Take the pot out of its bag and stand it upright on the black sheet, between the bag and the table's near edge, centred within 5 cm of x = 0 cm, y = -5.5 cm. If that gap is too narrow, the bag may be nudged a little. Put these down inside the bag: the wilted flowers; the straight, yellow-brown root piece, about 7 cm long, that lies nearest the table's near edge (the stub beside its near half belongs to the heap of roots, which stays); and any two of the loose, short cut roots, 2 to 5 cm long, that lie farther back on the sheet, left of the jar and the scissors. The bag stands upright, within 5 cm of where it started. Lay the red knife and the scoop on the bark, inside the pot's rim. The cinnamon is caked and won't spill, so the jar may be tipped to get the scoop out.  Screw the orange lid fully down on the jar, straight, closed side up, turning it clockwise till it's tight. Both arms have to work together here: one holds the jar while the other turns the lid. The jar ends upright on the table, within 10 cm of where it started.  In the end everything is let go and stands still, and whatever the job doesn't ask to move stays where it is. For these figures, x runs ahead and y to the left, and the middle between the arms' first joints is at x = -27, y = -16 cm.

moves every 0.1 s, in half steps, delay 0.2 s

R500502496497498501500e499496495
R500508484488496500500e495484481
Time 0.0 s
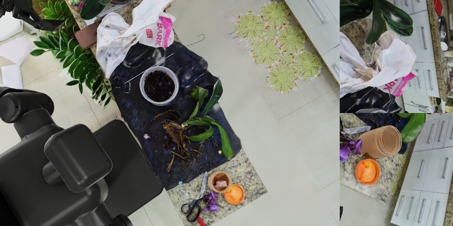C581 R541763187542559568584502446095e455771142 L417728368579559519523501403095e321726310

R497514469478490499500e487466463
R495518456468484500500e484446447
R495520444458478501500e486428435
R495520444453470501500e489410430
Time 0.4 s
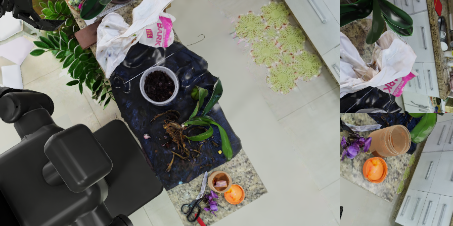C581 R541764183539566564587496451095e453767137 L417728368579559519523501403095e321726310

R495518449452464503500e494396430
R493516455452460503500e504386436
R494516469456452505500e517380445
R493516484458448509500e532380456
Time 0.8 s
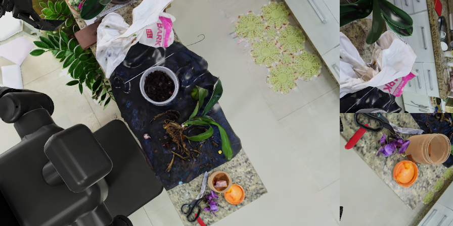C581 R540767173527584548596483476095e452749124 L417728368579559519523501403095e321726310

R491518500465446510500e546384468
R488522516472444512500e554394482
R484526523479448513500e560408492
R480528530485450514500e559426501
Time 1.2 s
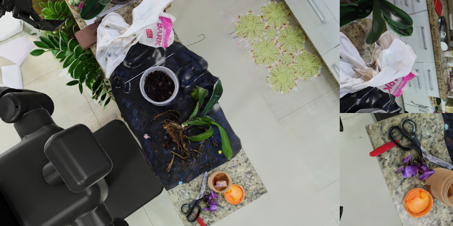C581 R539770172508595532597485518095e458727117 L417728368579559519523501403095e321726310

R479528532489456515500e558442508
R480526530495466513500e550456510
R482520524499474511500e539470508
R488514514498484508500e524484507
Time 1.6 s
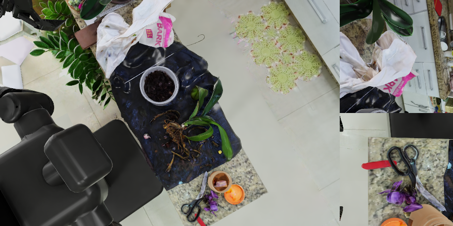C581 R535774179491597523586496551095e469713116 L417728368579559519523501403095e321726310

R497506505498494503500e512494502
R499502502
hold
hold
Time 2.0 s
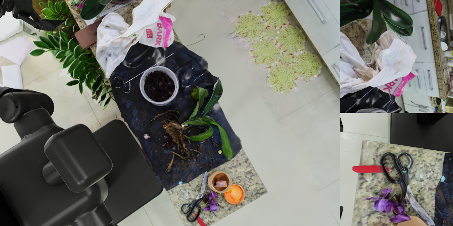C581 R533776182485597521581500559095e473710117 L417728368579559519523501403095e321726310

hold
R500500500500500500460
R500500500500500500460
R500500500500500500460
R500500500500500500461
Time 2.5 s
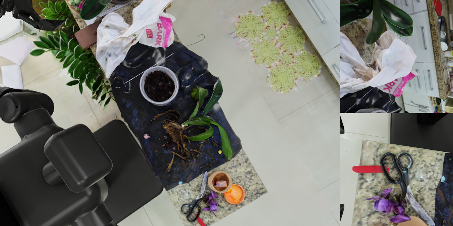C581 R533776182485597521581500559083e473710117 L417728368579559519523501403095e321726310

R500500500500500500477
R500500500500500500487
R500500500500500500495
hold
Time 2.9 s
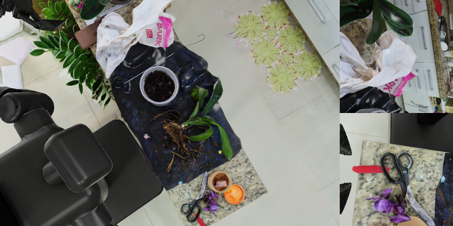C581 R533776182485597521581500559039e474710117 L417728368579559519523501403095e321726310

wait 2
R498526508e504500500
R492586523e516502504
R476634530e524504507
R464614523e522502506
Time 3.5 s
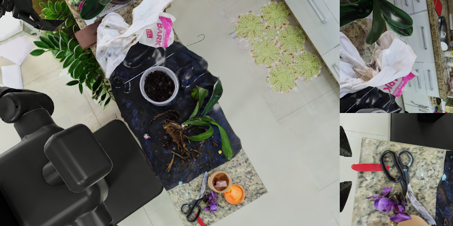C581 R534781183486597522581498558036e474710118 L417728368579559519523501403095e321726310

R473554507e510500503
R490514501
hold
hold
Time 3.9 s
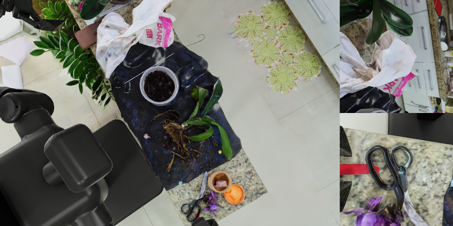C581 R530798187485597521581500559036e477710118 L417728368579559519523501403095e321726310

hold
R500508500e502500501
R500518500e506502501
R498520499e506502501
R498512499e503500502
hold
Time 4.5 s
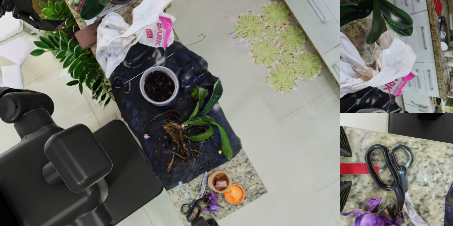C581 R530800187485597521581500559036e478710119 L417728368579559519523501403095e321726310

hold
hold
hold
R503498499500502500473
R503498499500502500473
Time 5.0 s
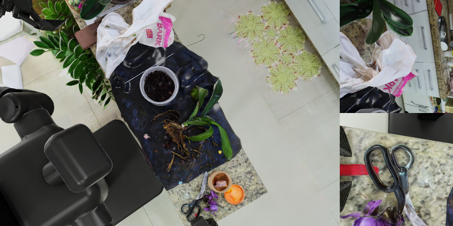C581 R530801187485597521581500559036e478710119 L417728368579559519523501403095e321726310

R500500500500500500480
R498504499500500500493
R498504499500500500493
R498504499500502500493
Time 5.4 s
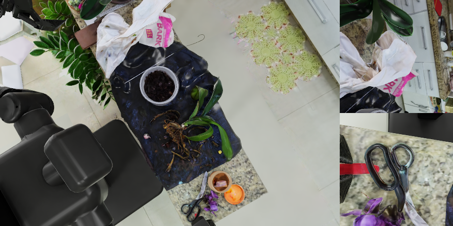C581 R530800187485597521581500559017e478710119 L417728368579559519523501403095e321726310

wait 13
R506502490e500500500
R520498470e498500499
R524496461e497500498
R516496477e498500499
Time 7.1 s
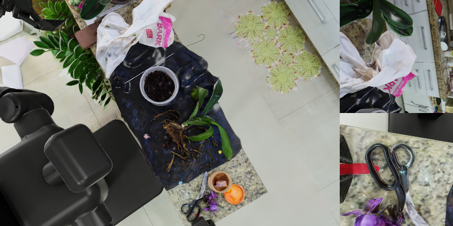C581 R531800186485596522581499559017e478710119 L417728368579559519523501403095e321726310

R506496494
hold
hold
hold
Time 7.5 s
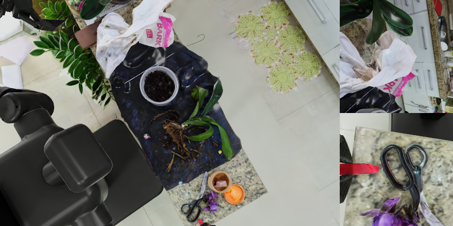C581 R533800182485597521581500558017e477710119 L417728368579559519523501403095e321726310

R504482500e498500499
R510440503e492498498
R511394504e486498497
R507370504e481498494
R502378501e481500494
R498416499e486500497
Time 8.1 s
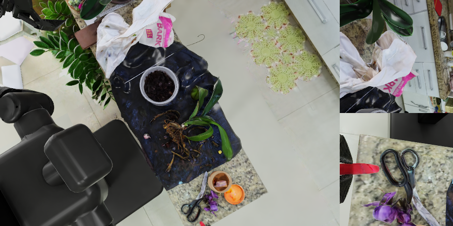C581 R534785182483596520581502558017e476710118 L417728368579559519523501403095e321726310

R500464500e494500499
R499492502
hold
hold
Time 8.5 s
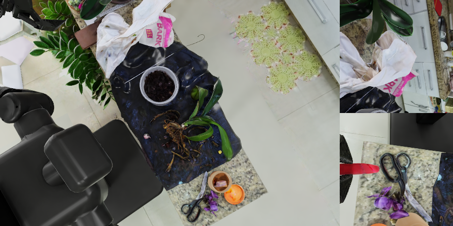C581 R534772182485597521581500558017e473709117 L417728368579559519523501403095e321726310

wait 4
R502500504e506500501
R509500517502496501490e519502504
R518498538504492500490e536506509
R525498558507490499490e553508516
R528498576509486500490e567508524
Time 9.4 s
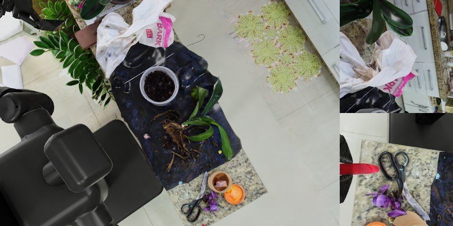C581 R534771184485596522581499559017e476710118 L417728368579559519523501403095e321726310

R530496593511484501490e580508534
R531494612513482501490e590506544
R529490627512478500490e596504557
R522486639511476501490e603500570
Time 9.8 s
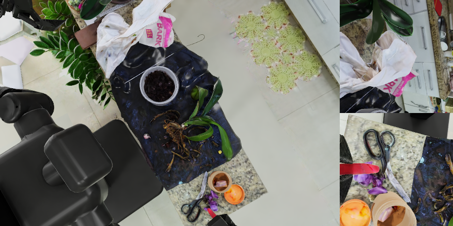C581 R540771200482595527575495566017e489711124 L417728368579559519523501403095e321726310

R512482652511476501490e604496584
R503482660509474500490e599492598
R489480669507472499490e593486611
R477476673507472499490e584478624
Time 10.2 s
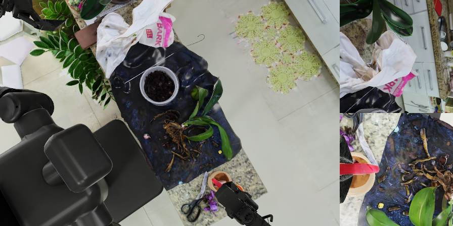C581 R544768228477592531564490576017e509711138 L417728368579559519523501403095e321726310

R464476673505472499490e572474633
R451476670503474495490e557470638
R436478666503474495490e542466644
R422480658500472496490e527462647
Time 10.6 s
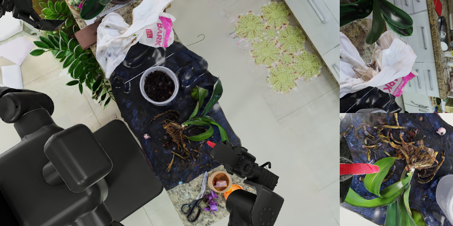C581 R539763262471591531549486586017e524707162 L417728368579559519523501403095e321726310

R414484647499474493490e511460647
R407488638498476492490e496462640
R405492623498478492490e484464633
R403496610499478490490e474466623
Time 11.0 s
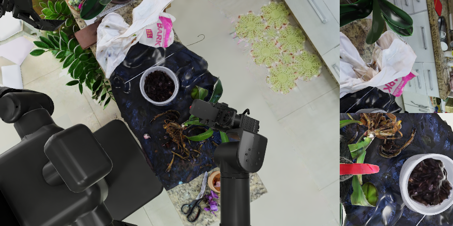C581 R524759293469591527533484593017e529700190 L417728368579559519523501403095e321726310

R404502595497480489490e465468614
R408504581496484491490e460472602
R418506568498486492490e460478586
R430508554498488492490e462482571
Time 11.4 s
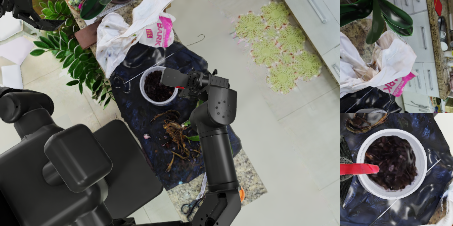C581 R505759314472593521519484597017e524693214 L417728368579559519523501403095e321726310

R442508541498490492490e466486556
R457506531499492495490e473490540
R476504518e484494523
R492504507e495498509
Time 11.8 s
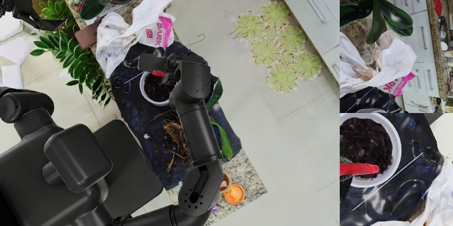C581 R491760324475595518511485598017e517690227 L417728368579559519523501403095e321726310

hold
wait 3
R502538501e505518503
R498604499e514552508
R493628489e517566507
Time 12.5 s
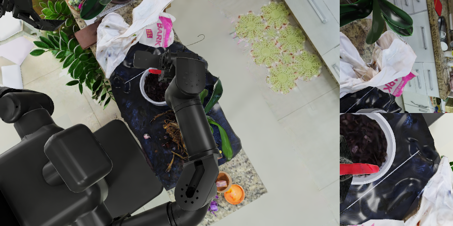C581 R490761326475595518510484598017e516691229 L417728368579559519523501403095e321726310

R489578487e510540503
R494522494
hold
hold
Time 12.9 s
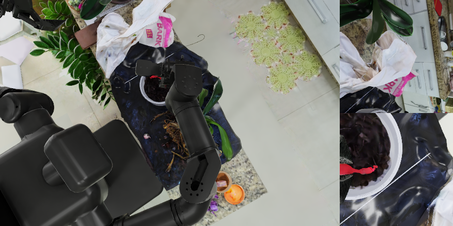C581 R489778325475595517510485598017e518698230 L417728368579559519523501403095e321726310

hold
R500500500500500500514 L500500500500500500460
R500500500500500500512 L500500500500500500460
R500500500500500500509 L500500500500500500460e494486487
L500500500500500500460e494486487
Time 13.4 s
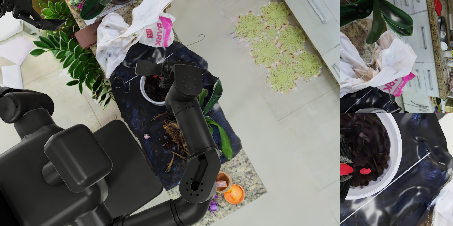C581 R489778325475595517510485598021e518698230 L417728368579559519523501403083e321726309

L496502502499498502468
L499498502500500500478
L503496499501502498489
hold
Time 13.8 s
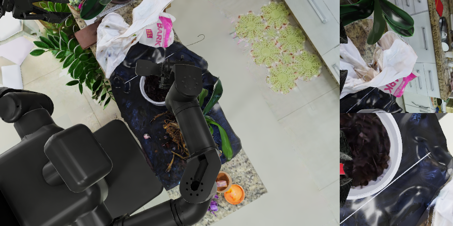C581 R489778325475595517510485598027e518698230 L417728368578559519523501403034e320725308

hold
hold
hold
R500480496e501488494
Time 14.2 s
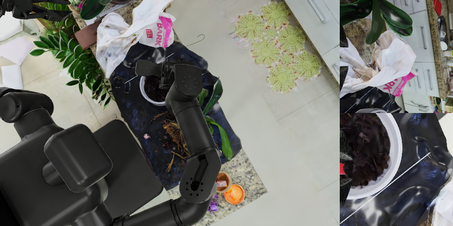C581 R489778325475595517510485598027e518698230 L417728368579558519523501403027e320725308

R499440486e504470481
R500426484e504464477
R503454495e502478485
R501488498
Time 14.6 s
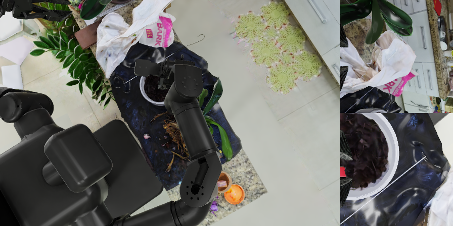C581 R488771323475595517510485598027e518696229 L417728368579558519523501403027e320725308

hold
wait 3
R504496498501496498500e503498495
R506492490506484494500e509498484
R512486479511472493500e517500470
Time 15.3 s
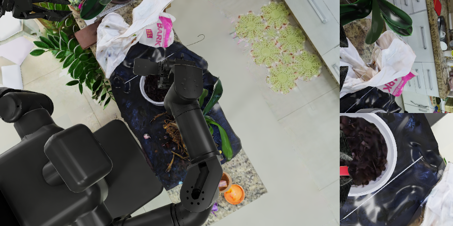C581 R488768322475595517509484598027e519694227 L417728368579558519523501403027e320725308

R517484466513460489500e522502457
R525486452512454484500e523502451
R526490441511452481500e523504447
R530496434509454480500e522504446
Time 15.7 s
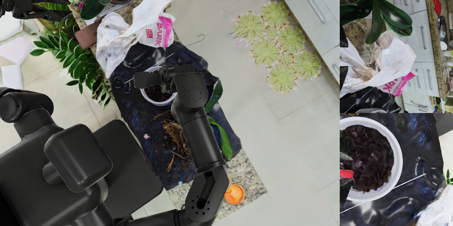C581 R491765317478596519483477596027e522694221 L417728368579558519523501403027e320725308

R530500434504458481500e517504450
R527504444502468485500e512504463
R519502467501480489500e508504474
R509502484500492496500e503502490
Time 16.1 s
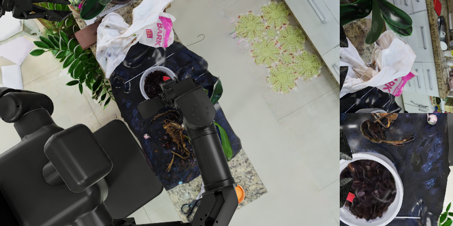C581 R496765304486597518450478584027e525694211 L417728368579558519523501403027e320725308

hold
hold
hold
hold
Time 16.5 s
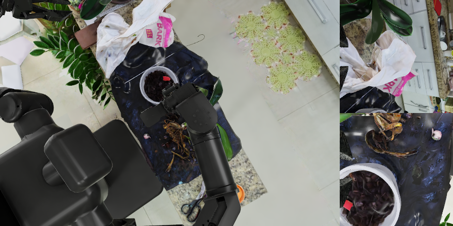C581 R498765301488598517445479581027e526694208 L417728368579558519523501403027e320725308

L502498501e501498503
L511492504503502499500e502496508
L524482511508508498500e504494516
L536472514512514495500e508492526
L547466515513516494500e512490532
L557460514516520493500e515486538
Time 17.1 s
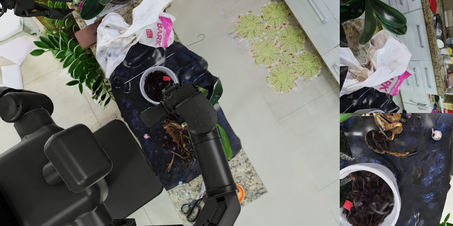C581 R498765301488598517444479580027e526694208 L420725369580556518519505402027e321724310

L565458512520526493500e519484543
L574456508522530494500e523484548
L580458502525532493500e529482554
L585462493526536494500e533482556
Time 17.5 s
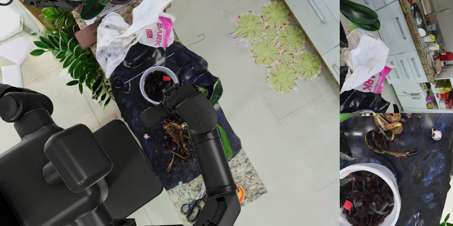C581 R498765301488598517444479580027e526694208 L433717371586550512503518402027e324721318

L586468482527540497500e538480558
L589476473529542498500e544480560
L590486464531546499500e549482560
L586498454531550502500e556482559
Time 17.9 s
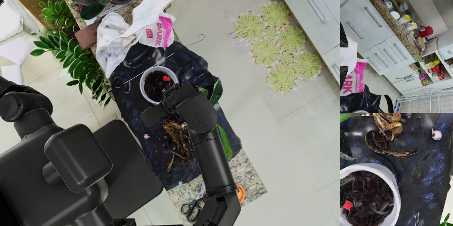C581 R498765301488598517444479580027e526694208 L450708369589546498478538410027e331717329

L581512447532550504500e560482557
L574528439533552507500e563484554
L565542434534554508500e569486553
L556556433535556511500e572488548
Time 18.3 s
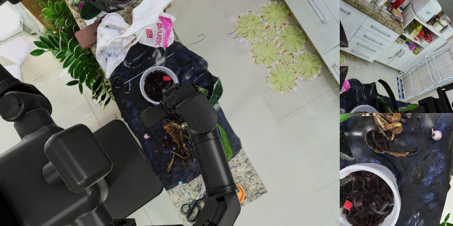C581 R498765301488598517444479580027e526694208 L467708359584550478449557436027e342714341

L547566434537556512500e574490544
L538572437537554512500e574492540
L526580441538554515500e575494534
L516588447537554516500e577496530
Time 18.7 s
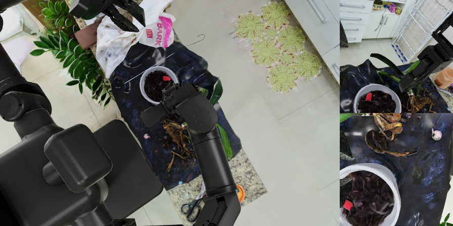C581 R498765301488598517444479580027e526694208 L477721345566565463426564479027e357712351

L509590457535554515500e576500525
L503590467535552515500e573500521
L499586474532548516500e569502516
L495580481531544515500e565502512
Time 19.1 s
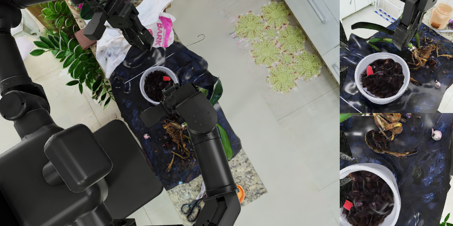C581 R498765301488598517444479580027e526694208 L479739335542582462421554528027e371711356

L494574490530542512500e558504508
L494566494526538510500e552504506
L495556497522532510500e546504503
L495546501520528509500e540504502
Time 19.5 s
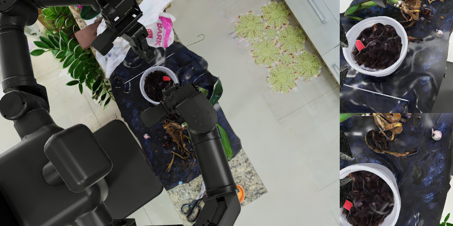C581 R498765301488598517444479580027e526694208 L478755333523593472431536563027e384712359

L496536502517522507500e531504502
L497524501511516504500e522502501
L500514500505510503500e513502501
L502506501e507500499
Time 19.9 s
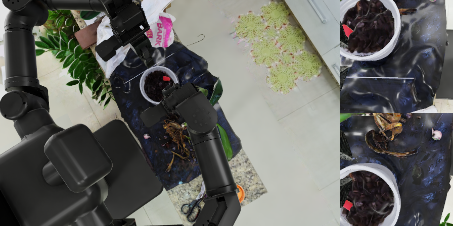C581 R498765301488598517444479580027e526694208 L476764333513597482443522579027e391712359

hold
hold
L503496499
L503496499
